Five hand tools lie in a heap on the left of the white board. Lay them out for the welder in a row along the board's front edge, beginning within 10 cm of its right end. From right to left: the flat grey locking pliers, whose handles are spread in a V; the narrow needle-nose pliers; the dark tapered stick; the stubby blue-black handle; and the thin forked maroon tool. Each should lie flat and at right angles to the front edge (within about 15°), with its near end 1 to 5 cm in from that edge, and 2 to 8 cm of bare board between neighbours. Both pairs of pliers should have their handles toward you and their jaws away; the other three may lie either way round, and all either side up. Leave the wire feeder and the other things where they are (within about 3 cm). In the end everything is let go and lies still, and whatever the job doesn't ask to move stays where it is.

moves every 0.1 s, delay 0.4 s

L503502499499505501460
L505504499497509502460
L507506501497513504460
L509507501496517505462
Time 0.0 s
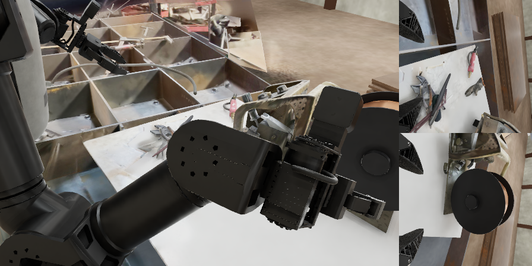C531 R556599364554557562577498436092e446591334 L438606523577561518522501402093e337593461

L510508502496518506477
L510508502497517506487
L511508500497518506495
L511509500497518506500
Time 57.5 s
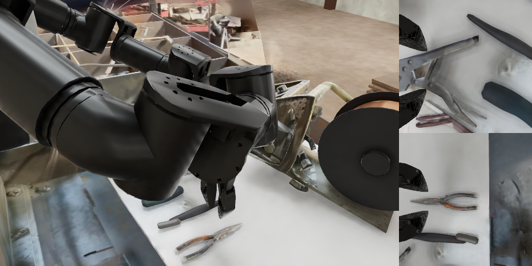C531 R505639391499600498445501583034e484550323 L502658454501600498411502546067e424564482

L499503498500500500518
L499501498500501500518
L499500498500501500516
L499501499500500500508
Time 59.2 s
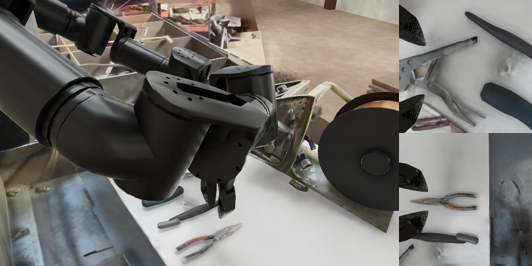C531 R505639392499600498444501583039e484550324 L502659454501600498411501546084e424564481

R498503536503492497505 L498472508
R498504536504492497500 L495475515
R498503535504492497500 L493477519
R498503534503492497500 L491483521
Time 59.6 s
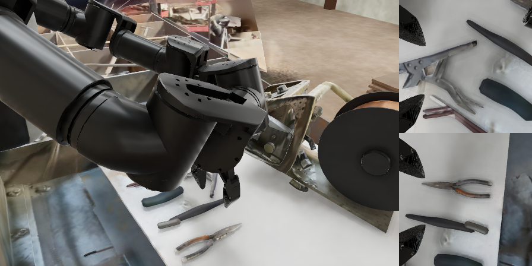C531 R505641405505600503436501576083e486554332 L501649454500600499411501546084e423562486

R499504536504492496500 L489489525
R498504534504492497500 L488493526
R497504534503492497500 L487495526
R499504536504492497500e497507526 L486497526
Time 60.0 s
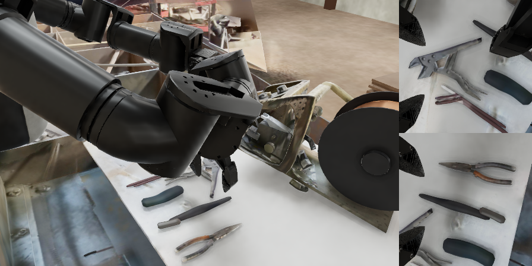C531 R504643420508599509427500568086e487556342 L498640460501600498411501546084e419560494

R498504534504492497500e497506524 L486498526
R498506531504493498500 L488499523
R498507527503494498500 L490499520
R499506521502495498500 L491500517
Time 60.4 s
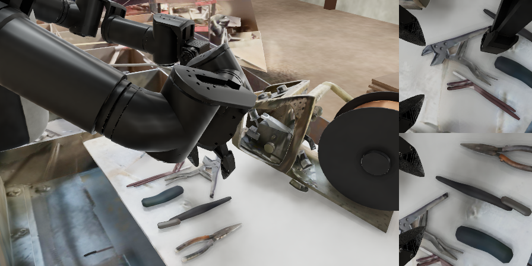C531 R503645434512598516419500559086e487558352 L493637470501600499411501546084e413559502

R499505518502496499500 L493500514
R500504515502497499500 L494500511
R500502509 L497499506
R500503506501498499500 L498500504
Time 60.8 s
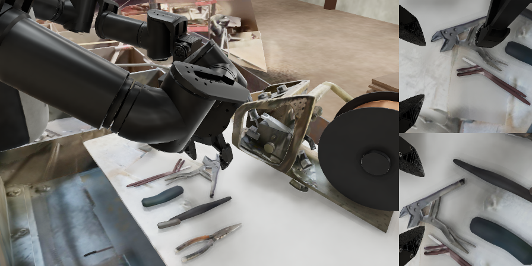C531 R503647446513597522414500551086e486560360 L488637480501600499411501546084e407558508

R500504507 L499501503
R500504506 L498502504
R500503506501499500500 L498502504
R501503506 L498502504
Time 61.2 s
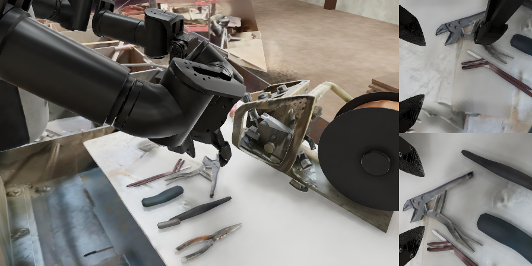C531 R502649451513596525412500548086e485560364 L486638484501600499411501546084e404557510

R500503505500499499500 L498502504
R500503506 L498503504
R500502504501499500500 L499502503
R500500502
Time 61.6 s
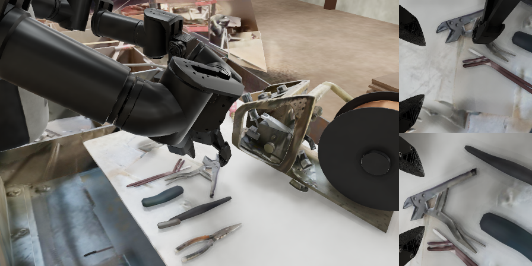C531 R502651453513596526411499546086e485560365 L485639485501600498411502546084e403557511

hold
hold
hold
hold
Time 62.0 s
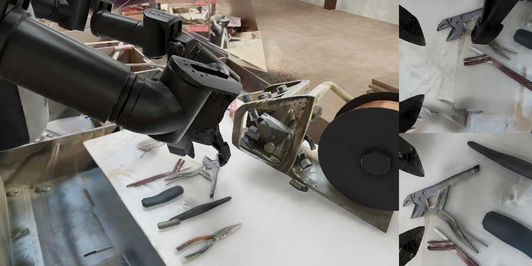C531 R502652455513596527411499545086e485560367 L484639487501600498411502546084e402557512

R502503500
R503506500
R503511500
R501513502499500499500
R499515501
R498515501
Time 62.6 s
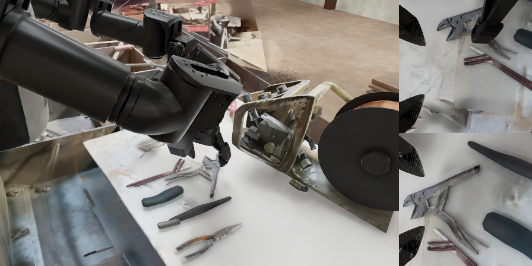C531 R503653455513595527411499545086e485560367 L484639487501600498411502546084e402557512

R499512499
R498508500
R498505501
R498503501
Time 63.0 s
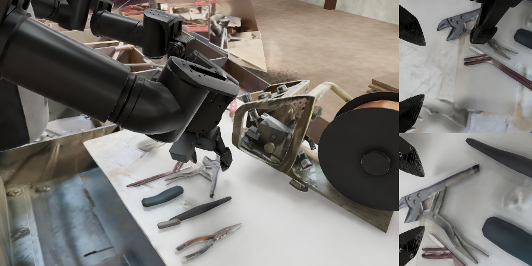C531 R504657455514595526411501545086e484561369 L484639487501600498411502546084e402557512

R499502500500500501460
R498501501500500501460
R499500501500500500460
R499500500500500500460
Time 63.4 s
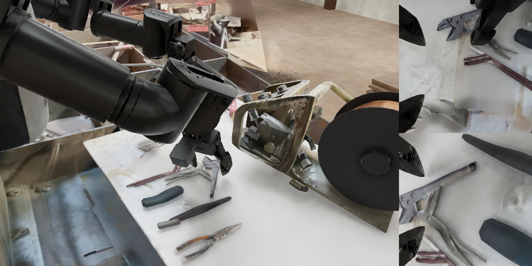C531 R504660455514596526411501545086e483562369 L484639487501600498411502546084e402557512

R499501500500500500460
R499501500500500500460
R499492500
R499484500
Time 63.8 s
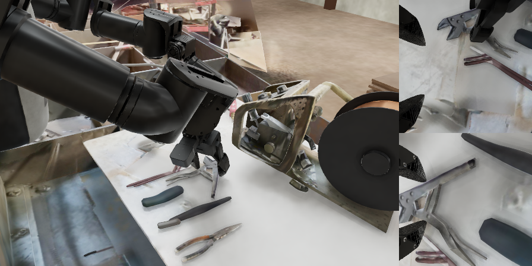C531 R504660455514596526411500545068e483562369 L484639487501600498411502546084e402557512

R500472503
R502465504
R502476505
R502491504
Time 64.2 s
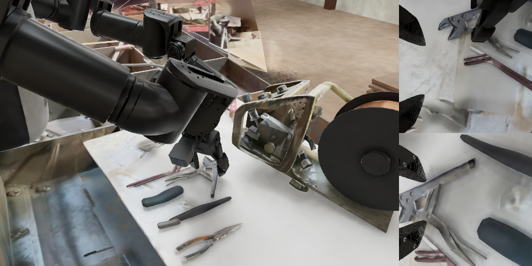C531 R503659454514596525411501545068e483562369 L484639487501600498411502546084e402557512

R500498501
hold
hold
R499498501
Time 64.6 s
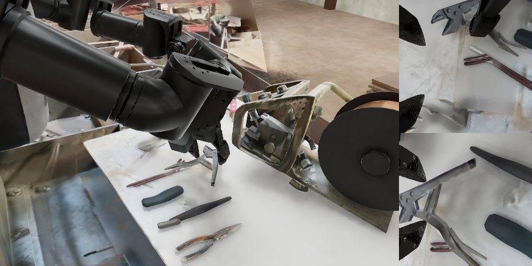C531 R503650455514596526411501545068e485559367 L484639487501600498411502546084e402557512

R499499501
R500499501
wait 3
R501499488501502500490
R502499474500504500490
R503500465500506500490
R502499466501506501490
R502500465500505501490
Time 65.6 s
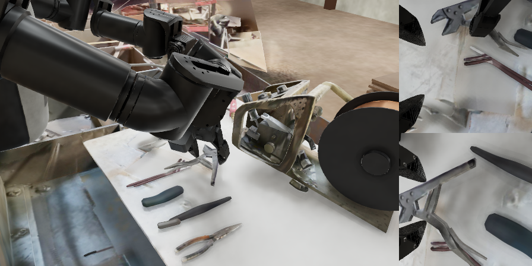C531 R503649454514595526411500546068e485559366 L484639487501600498411502546084e402557512

R504499465500506500490
R504499465500506500490
R504500464500506500490
R505499465500506500490
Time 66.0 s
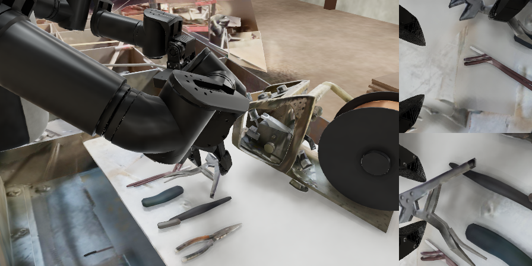C531 R505649440516596525415500552068e486561352 L484639487501600498411502546084e402557512

R506499465500506500490
R507499465500506500490
R507500465500506500490
R507500466500506500490
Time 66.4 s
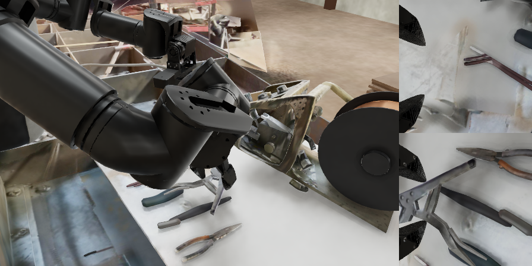C531 R507649426518596523420500560068e484560338 L484639487501600498411502546084e402557512

R508500465500506500490
R509500465500506501490
R511501465500506500490
R511500466500506500490
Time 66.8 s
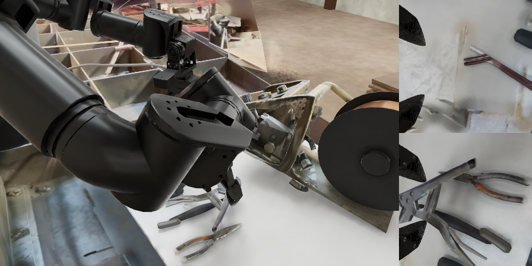C531 R510649411520596522425501566068e482557326 L484639487501600498411502546084e402557512

R511501466500506500490
R513501466500507500490
R514501466500506500490
R515501466500506500490
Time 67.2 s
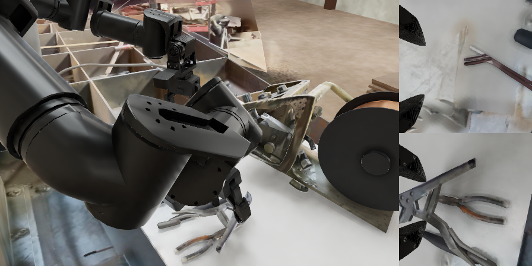C531 R514649397521596520431500572068e478552315 L484639487501600498411502546084e402557512

R517502465499507499490e490493485
R516502465499507499490e491494487
R515502466500507500490
R518502466500507500490
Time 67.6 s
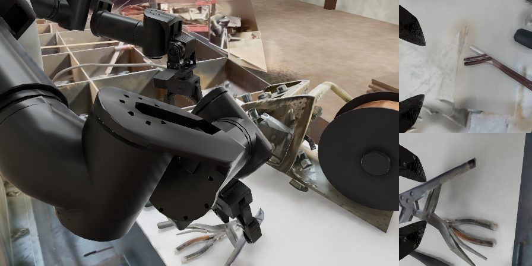C531 R519649383522596519437499578068e475547308 L484639487501600498411502546084e402557512

R519501466499506500490
R519504467499506500490
R518507470500506500490
R516507475500506499490
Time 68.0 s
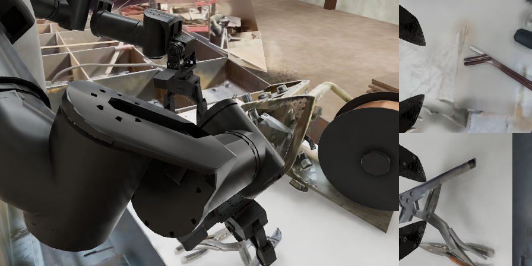C531 R525650370524596516445499584068e472544303 L484639487501600498411502546084e402557512

R512506479499504500490
R506510487
R504512494
R500513500
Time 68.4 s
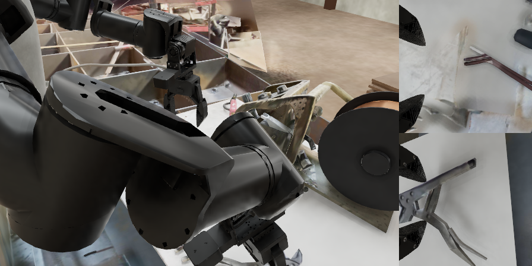C531 R532651358525596515452499588068e471542301 L484639487501600498411502546084e402557512

R500511499500501500490
R500509499
R500508499
R500508499
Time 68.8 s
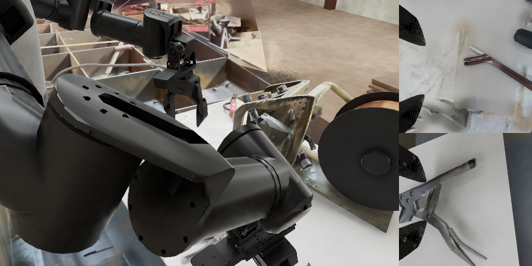C531 R535655354526596513454500589068e471543301 L484639487501600498411502546084e402557512

R500505499
R499505500
R500506500
R499505500500500500518
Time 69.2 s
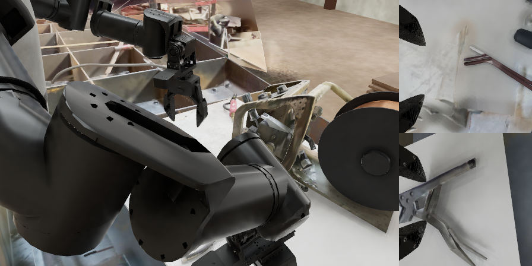C531 R535658353526596513455500589068e471544302 L484639487501600498411502546084e402557512

R499503500500500500518
R499502500500500500515
R499502500500500500507
R499502499
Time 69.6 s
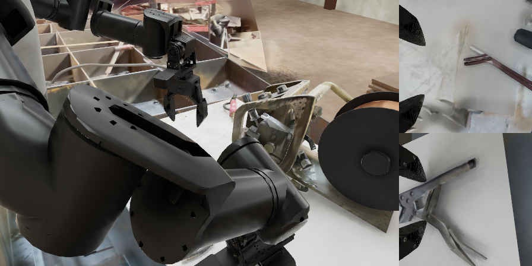C531 R535660353526596513455500589069e471545302 L484639487501600498411502546084e402557512

R498502499
R498502499
R498502499
R499501499
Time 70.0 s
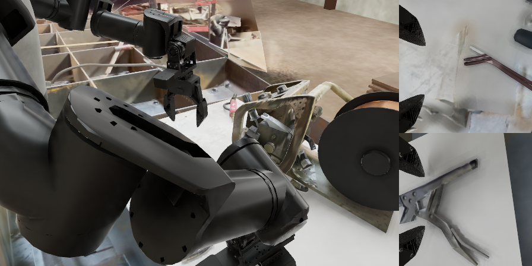C531 R535660353526596513455500589085e471545302 L484639487501600498411502546084e402557512

R499501498
R499501499
R499501499
R499501499
R499501499
R499501499
R499501499
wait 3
R500490500
R500480500
R503466501
R503459502
R504456502
R504456503
R504475503
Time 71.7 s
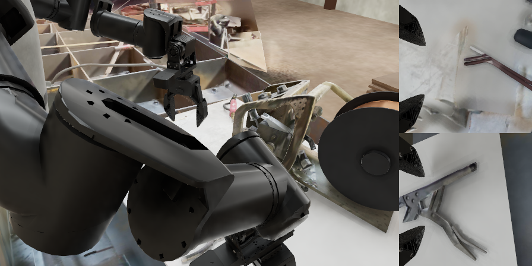C531 R534655353525596513455500589085e471543301 L484639487501600498411502546084e402557512

R504494503
R500502502
R499502502
R500501502
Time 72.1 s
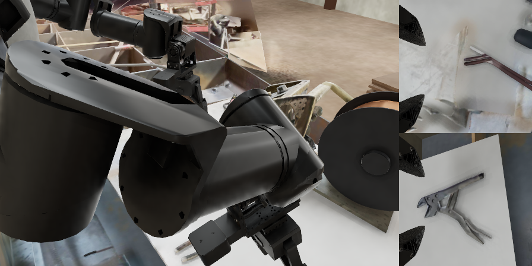C531 R535640352525596513455500589085e469535297 L484639487501600498411502546084e402557512

hold
hold
hold
hold
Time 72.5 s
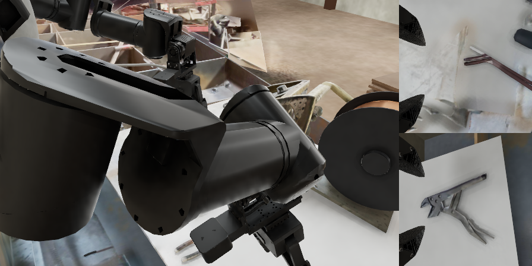C531 R535639353526596513455500589085e469535297 L484639487501600498411502546084e402557512

hold
hold
hold
hold
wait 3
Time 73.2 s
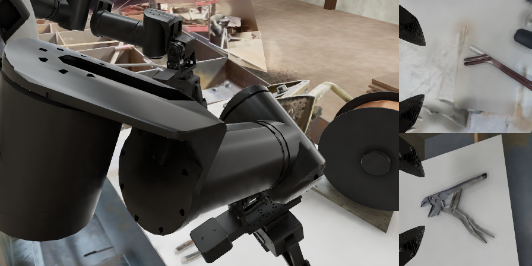C531 R535639353526596513455500589085e469535297 L484639487501600498411502546084e402557512

hold
hold
hold
hold
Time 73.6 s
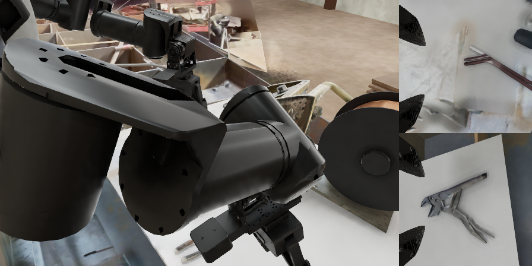C531 R535639353526596513455500589085e469535297 L484639487501600498411502546084e402557512

hold
hold
hold
hold
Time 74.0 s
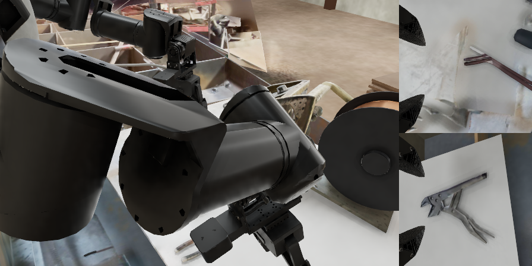C531 R535639353526596513455500589085e469535297 L484639487501600498411502546084e402557512

done
